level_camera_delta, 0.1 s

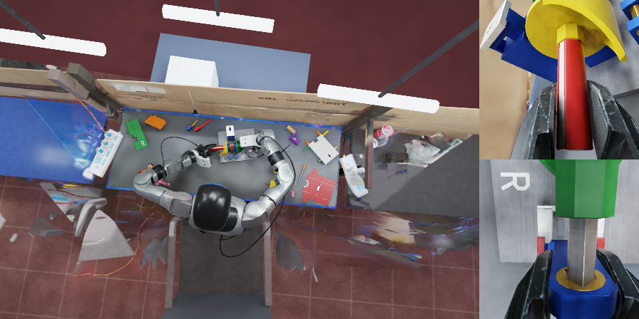R 68 1228 255, -27 96 -3, -10 0 99, 26. L -113 1199 239, 83 34 45, 8 71 -70, 19. Camera 1270, 0 99 15, 100 0 0

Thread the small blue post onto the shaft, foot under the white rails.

R494500500500499501474 L500500500500500500481
